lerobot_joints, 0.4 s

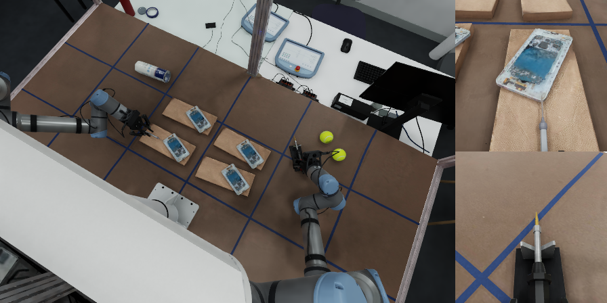R joints 54 -78 65 -7 113 29, 610 -492 43, 48 35 -80, 59 -81 0, 45. L joints -33 -93 -86 -177 -122 2, 341 311 48, 1 -64 -77, -100 -1 0, 28. Camera 143 -292 1247, 25 13 -96, 48 -88 0
{"right_j1.pos": 54.2, "right_j2.pos": -78.2, "right_j3.pos": 65.3, "right_j4.pos": -7.0, "right_j5.pos": 113.2, "right_j6.pos": 29.3, "right_grip.pos": 52, "left_j1.pos": -33.1, "left_j2.pos": -92.9, "left_j3.pos": -86.0, "left_j4.pos": -176.8, "left_j5.pos": -121.9, "left_j6.pos": 1.8, "left_grip.pos": 31}

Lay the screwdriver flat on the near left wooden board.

{"right_j1.pos": 56.5, "right_j2.pos": -81.5, "right_j3.pos": 72.4, "right_j4.pos": -11.0, "right_j5.pos": 115.2, "right_j6.pos": 28.4, "right_grip.pos": 52, "left_j1.pos": -35.6, "left_j2.pos": -90.0, "left_j3.pos": -91.5, "left_j4.pos": -174.1, "left_j5.pos": -124.4, "left_j6.pos": 2.1, "left_grip.pos": 32}
